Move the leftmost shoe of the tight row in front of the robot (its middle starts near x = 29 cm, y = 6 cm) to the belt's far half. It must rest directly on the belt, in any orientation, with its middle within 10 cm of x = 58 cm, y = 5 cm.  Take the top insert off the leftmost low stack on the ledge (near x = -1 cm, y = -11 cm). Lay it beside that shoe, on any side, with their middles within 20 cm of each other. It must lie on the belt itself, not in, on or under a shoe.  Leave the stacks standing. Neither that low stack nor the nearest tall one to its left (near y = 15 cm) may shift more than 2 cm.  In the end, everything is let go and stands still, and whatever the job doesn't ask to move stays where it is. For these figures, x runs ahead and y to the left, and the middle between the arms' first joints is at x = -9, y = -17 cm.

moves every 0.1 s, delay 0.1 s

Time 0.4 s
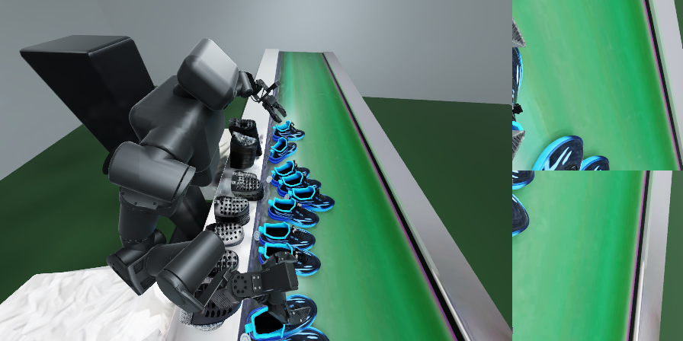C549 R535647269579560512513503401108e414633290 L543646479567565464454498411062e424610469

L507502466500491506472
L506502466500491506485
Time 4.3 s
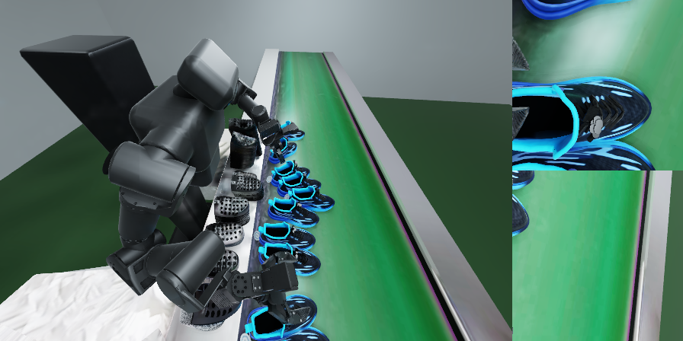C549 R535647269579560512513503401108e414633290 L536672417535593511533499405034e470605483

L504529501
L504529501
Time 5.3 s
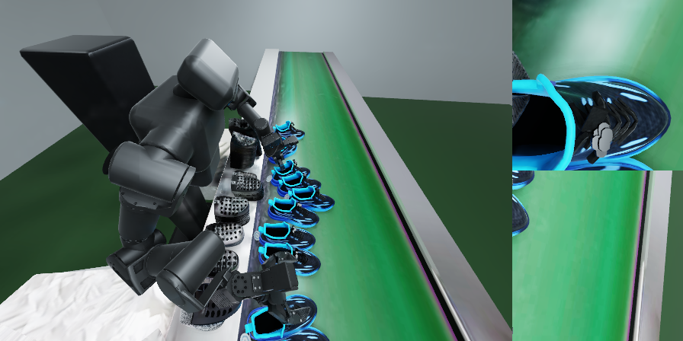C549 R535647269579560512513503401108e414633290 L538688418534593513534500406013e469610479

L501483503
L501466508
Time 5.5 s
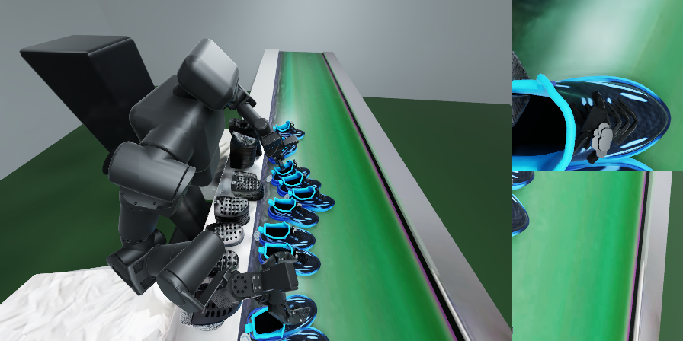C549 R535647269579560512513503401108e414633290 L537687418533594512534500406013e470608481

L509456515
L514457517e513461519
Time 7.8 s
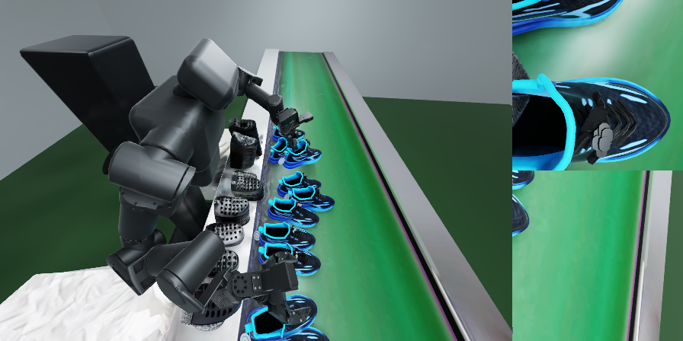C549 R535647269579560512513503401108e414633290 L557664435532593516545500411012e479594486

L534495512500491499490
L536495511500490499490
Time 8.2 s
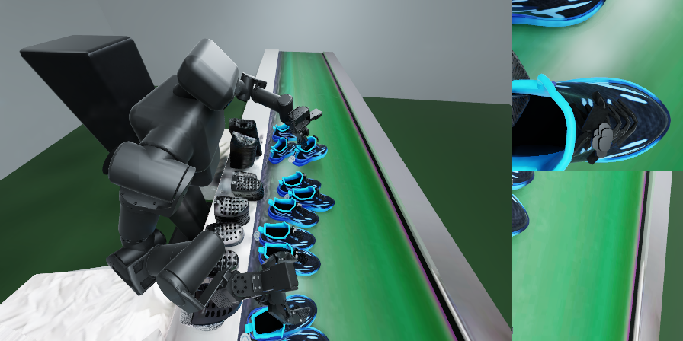C549 R535647269579560512513503401108e414633290 L570663439530593520556500417012e486600481

L537495501500488499490e532502484
L535494499500489499490e532492487
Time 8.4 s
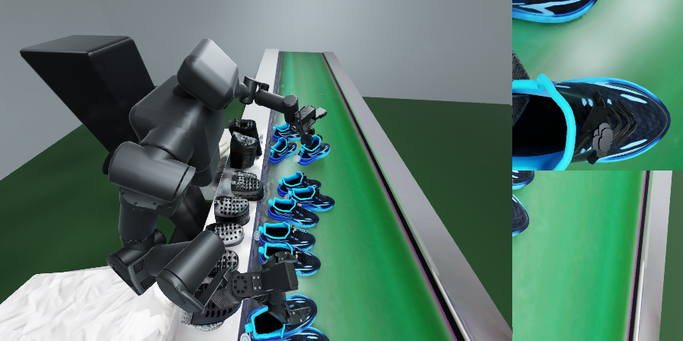C549 R535647269579560512513503401108e414633290 L576664439527594522563500422012e491601478

L536492494500489498490
L536494487500487499490
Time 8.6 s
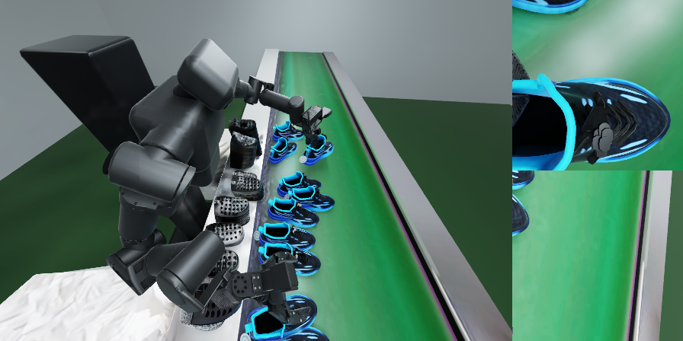C549 R535647269579560512513503401108e414633290 L583663439526593525569500428012e498599474

L531494485500489499490e537483481
L528493482501490499490
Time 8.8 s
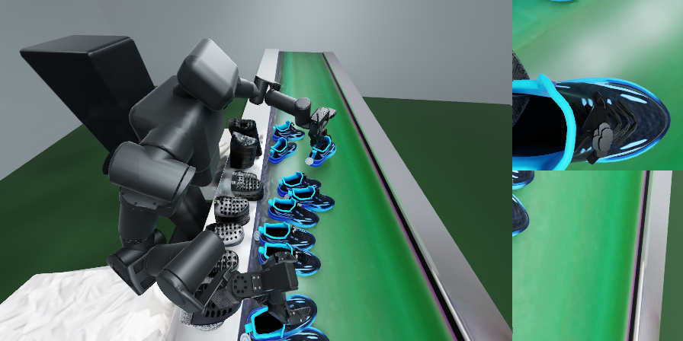C549 R535647269579560512513503401108e414633290 L588663435523594526575500434012e505597470

L527494477501489499490
L524495474501491499490
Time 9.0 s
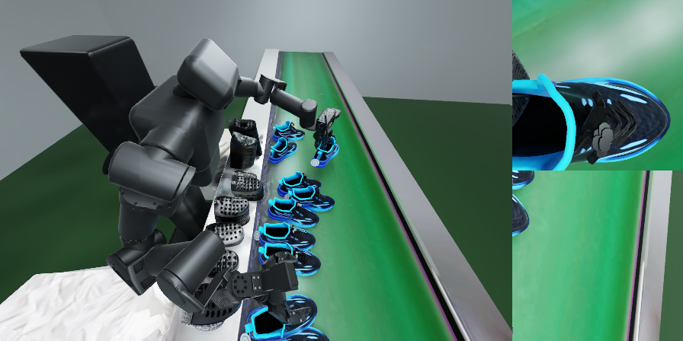C549 R535647269579560512513503401108e414633290 L593663431521594528580500440012e512594465

L524498475501491498490
L524502474501489499490
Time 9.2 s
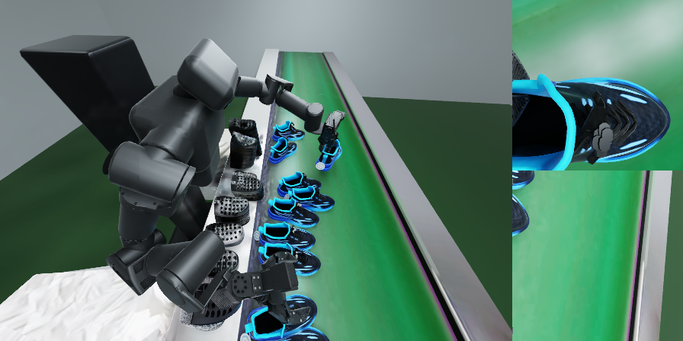C549 R535647269579560512513503401108e414633290 L597662426520593530584500446012e518593459

L520505474500491500490e525494462
L520509476500493499490
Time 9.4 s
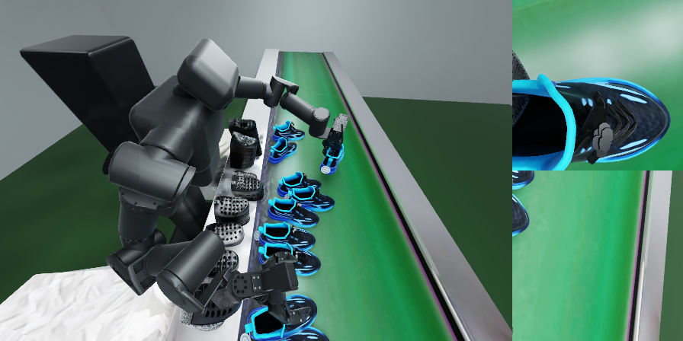C549 R535647269579560512513503401108e414633290 L601664420517594531588500452012e522592451

L521515479501493499490
L517517478501495500490
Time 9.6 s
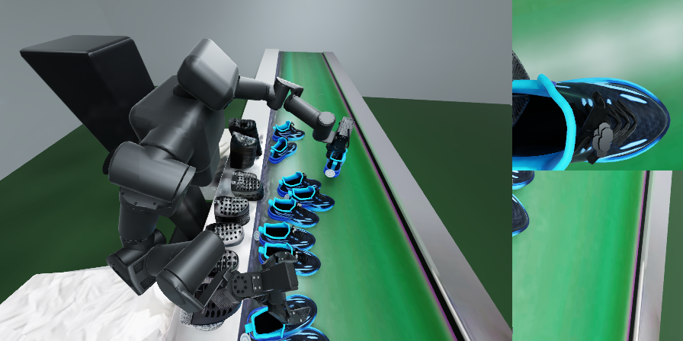C549 R535647269579560512513503401108e414633290 L605667416516593532590500456012e526593444

L514521482
L512524486e508501470
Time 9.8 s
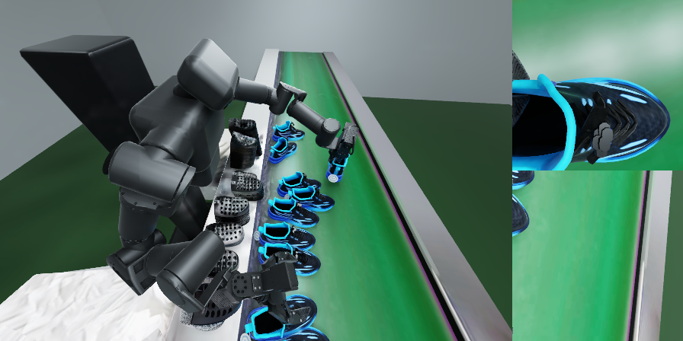C549 R535647269579560512513503401108e414633290 L608671412516593533591500458012e528594436

L508525488e506501472
L506513494
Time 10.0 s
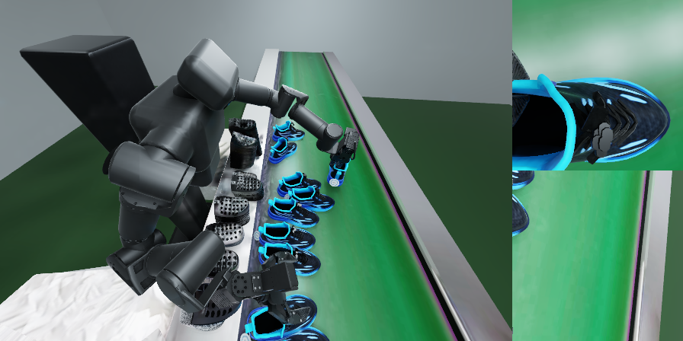C549 R535647269579560512513503401108e414633290 L609677409515593533591500458012e529595431

L506510496
L505512496
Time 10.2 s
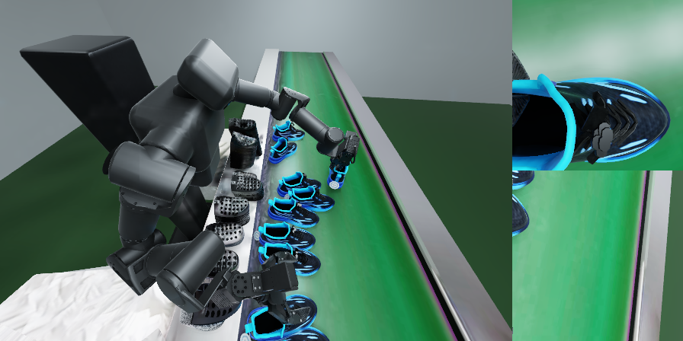C549 R535647269579560512513503401108e414633290 L610679409515593533591500458012e529595428

L502514495
L501513497
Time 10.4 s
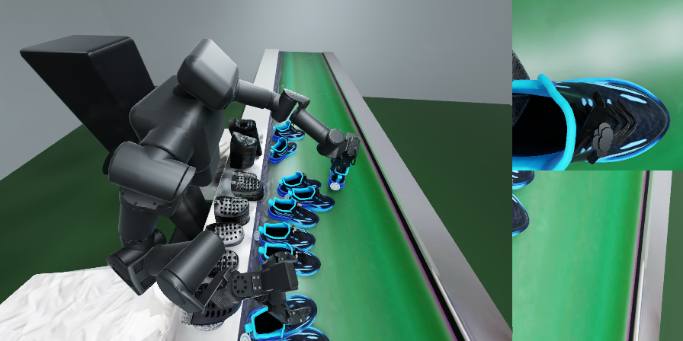C549 R535647269579560512513503401108e414633290 L611682408515593533591500458012e529596425

L501510497
L500508497
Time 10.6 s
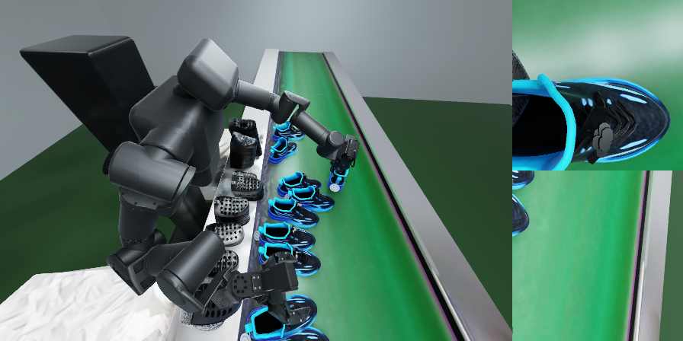C549 R535647269579560512513503401108e414633290 L611684408515593533591500458012e529597423

L500507497
L501507498
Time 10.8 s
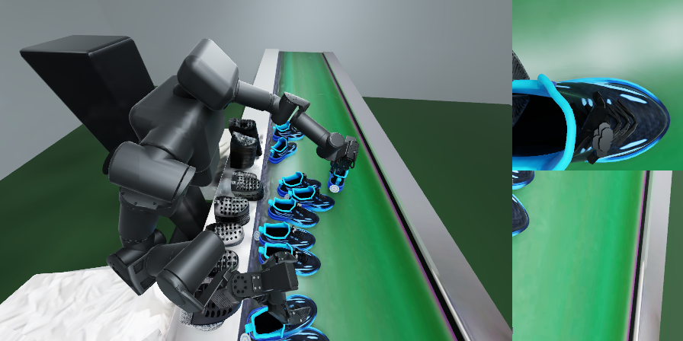C549 R535647269579560512513503401108e414633290 L611685407515593533591500458012e529597421

L501506498e502497493
L501506498e502497494
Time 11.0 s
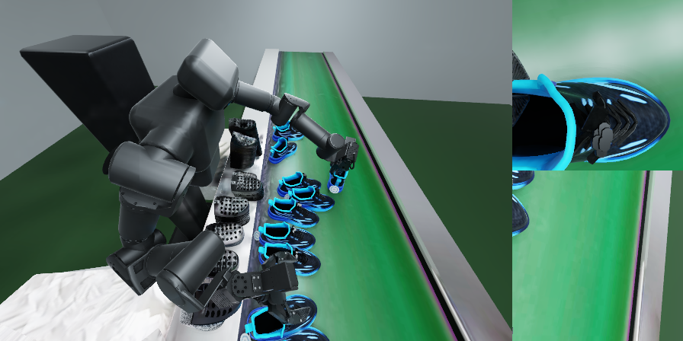C549 R535647269579560512513503401108e414633290 L610687407514594532591500459012e529597420

L503501500
L502500499
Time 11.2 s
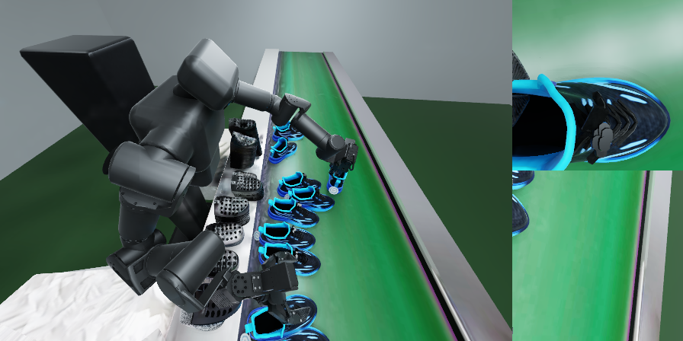C549 R535647269579560512513503401108e414633290 L611688407515593533591500458012e529597419

hold
hold
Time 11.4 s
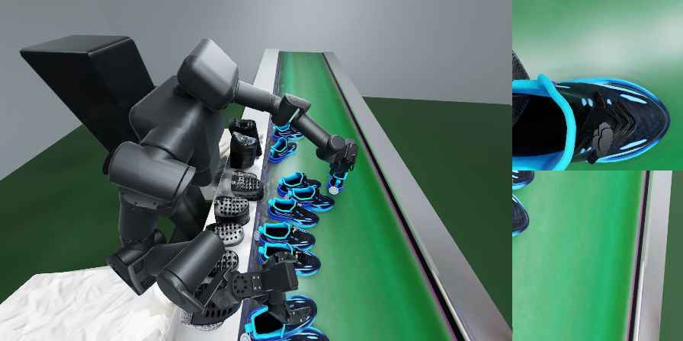C549 R535647269579560512513503401108e414633290 L611688406515593533591500458012e529597418

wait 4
L501500500500500500522
L501500500500500500522
L500500500500500500519
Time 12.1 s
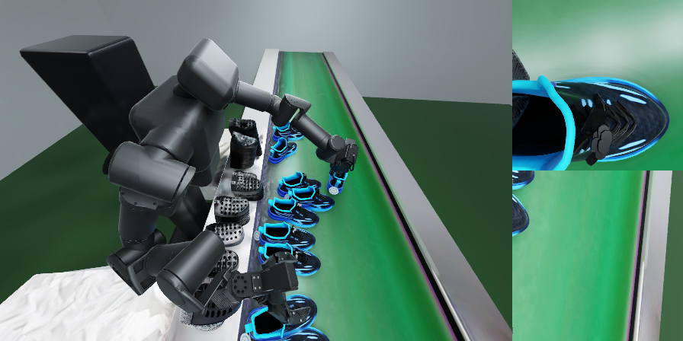C549 R535647269579560512513503401108e414633290 L612687406516593533591500458026e529597418

L499500500500500500507
hold
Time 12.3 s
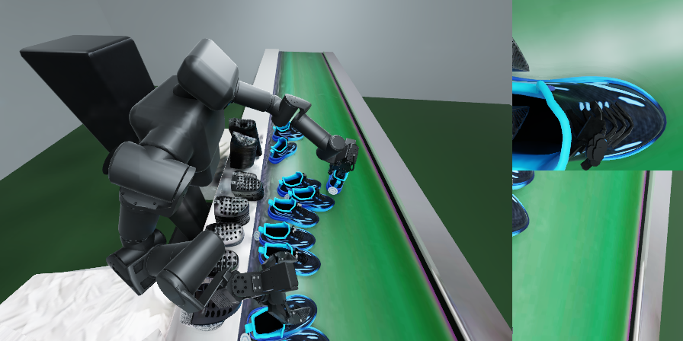C549 R535647269579560512513503401108e414633290 L612687406516593533591499458033e529597418

L499501502
L499501503
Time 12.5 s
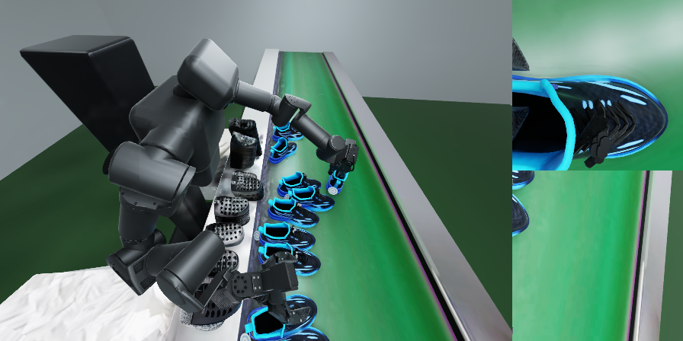C549 R535647269579560512513503401108e414633290 L612687406516593533591499458033e529597418

L499501502
L496482495
L493464489
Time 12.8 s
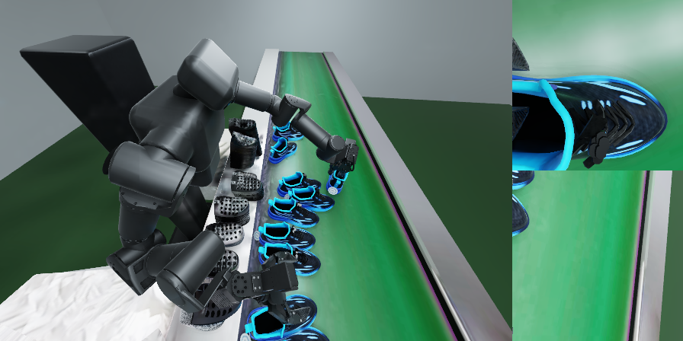C549 R535647269579560512513503401108e414633290 L611685405515593534591500459033e529596420

L494453484
L494453483
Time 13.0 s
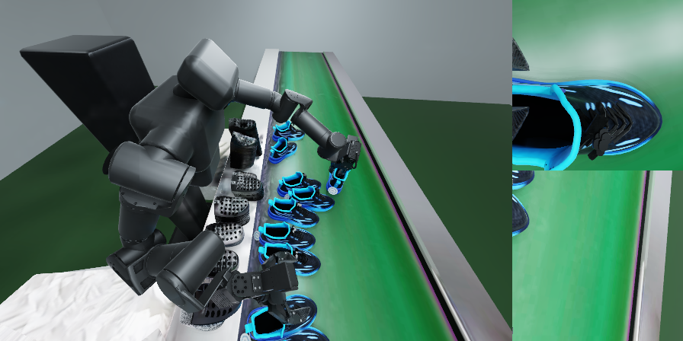C549 R535647269579560512513503401108e414633290 L609676402515593534591500459033e530592424

L494453483
L494453484
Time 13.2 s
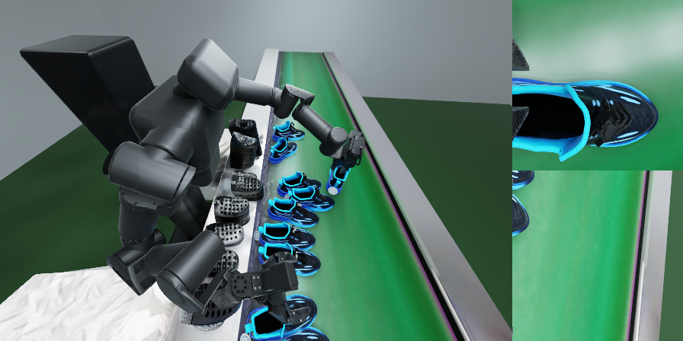C549 R535647269579560512513503401108e414633290 L608667399515593534591500458033e532589426

L497472491
L500490497
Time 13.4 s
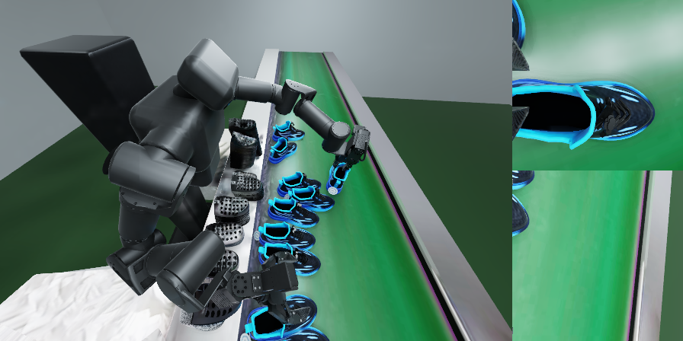C549 R535647269579560512513503401108e414633290 L607659396516593533591499458033e532586427

L498501502e501496502
L498501502
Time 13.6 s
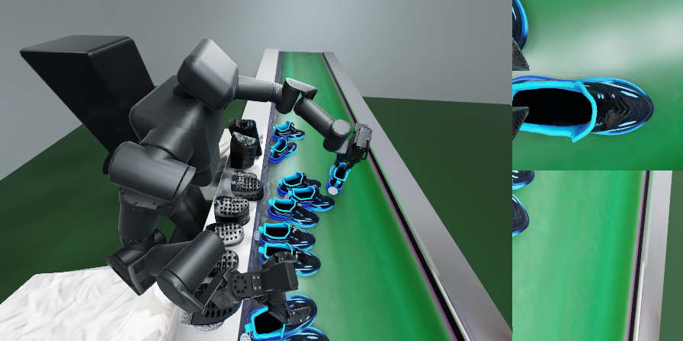C549 R535647269579560512513503401108e414633290 L607659396516593533591499458033e532585427

L499500502
L499501502
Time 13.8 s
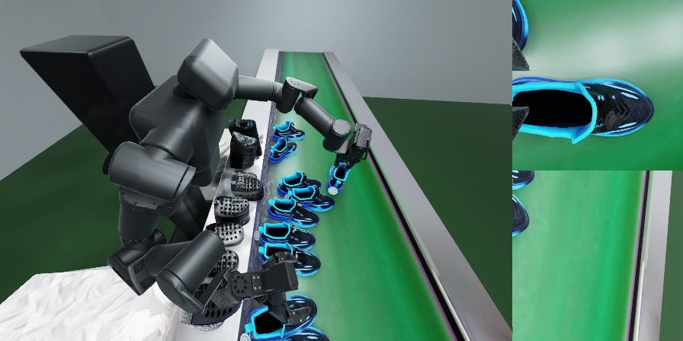C549 R535647269579560512513503401108e414633290 L607659396516593533591499458033e533585427

L498501502
L498501502
L498501502
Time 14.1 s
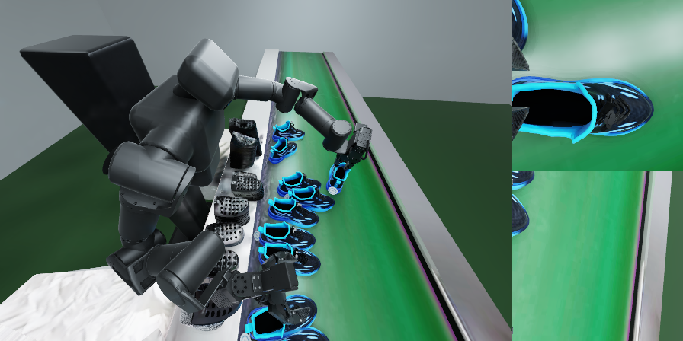C549 R535647269579560512513503401108e414633290 L607659396516593533591499458033e533585427

L499501502
L499502502
L499502502
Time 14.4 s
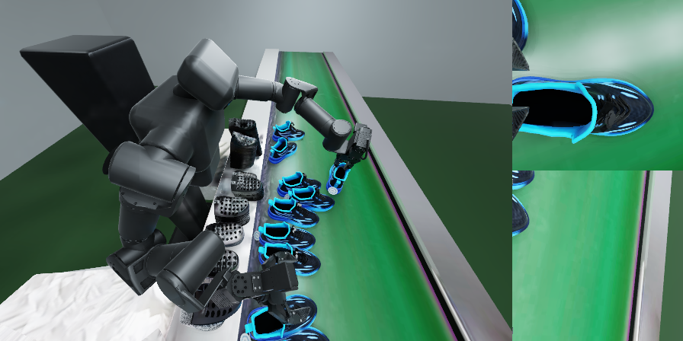C549 R535647269579560512513503401108e414633290 L607659396516593533591499458033e533585427

L498501501
L498501501
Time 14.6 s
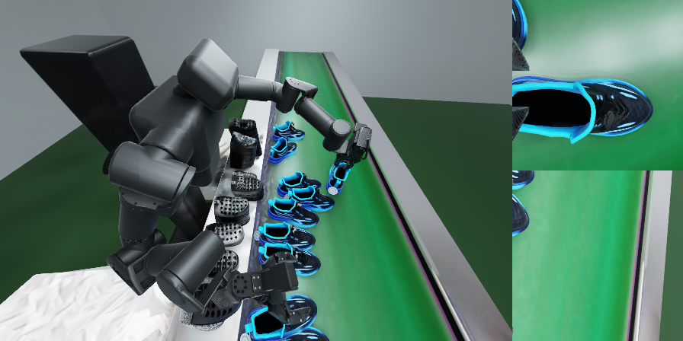C549 R535647269579560512513503401108e414633290 L607659396516593533591499458033e533585427

L498501501
L498501501
L498501501
L484500499499504502540
L469498496498507504540
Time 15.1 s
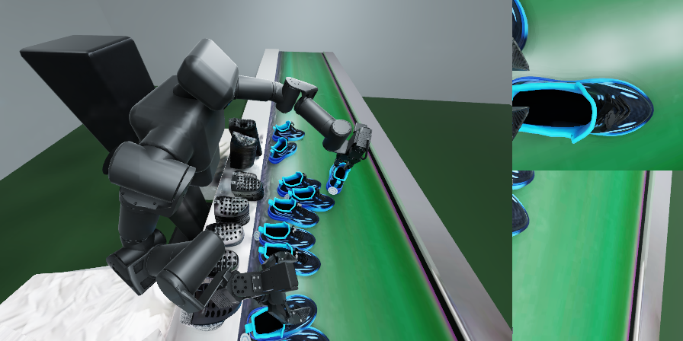C549 R535647269579560512513503401108e414633290 L605659396516593532590500456042e532584430

L464498495497509505540
L464498493497510504534
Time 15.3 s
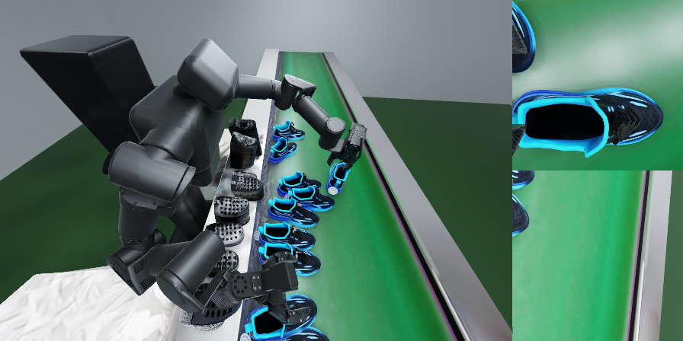C549 R535647269579560512513503401108e414633290 L598658395515594529587502451072e531584436

L464497495497509504522e495487526
L464496494497509504513e495486522
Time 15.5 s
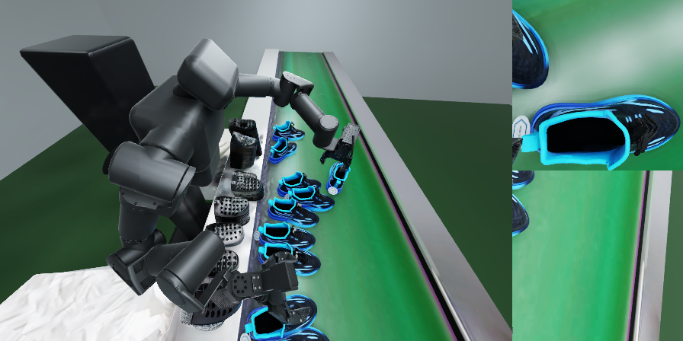C549 R535647269579560512513503401108e414633290 L590658393513596526584503445091e530582441

L466495495498509504500
L464497495498510504500
